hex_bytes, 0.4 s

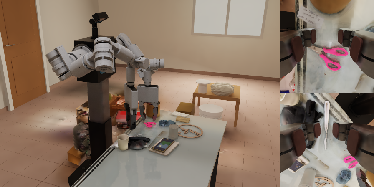R -61 815 1593, -1 100 0, -31 -1 95, 41. L 68 879 1849, 4 99 14, 96 0 -28, 69. Camera 895, 0 34 94, 100 0 0

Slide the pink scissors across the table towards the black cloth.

80080080080080080098F81584081D81C80D75158B
